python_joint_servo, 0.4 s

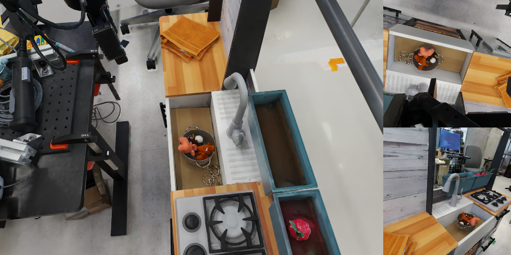R joints 6 -6 -7 -149 5 150 -23, 462 3 342, 10 6 -99, -30 95 3, 88. Camera 589 -370 701, 2 45 -89, 100 -6 -1
arm.servo_j([0.105, -0.104, -0.117, -2.598, 0.095, 2.610, -0.399])
arm.gripper.move(0.088)

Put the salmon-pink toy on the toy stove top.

arm.servo_j([0.095, 0.169, -0.137, -2.503, 0.032, 2.799, -0.449])
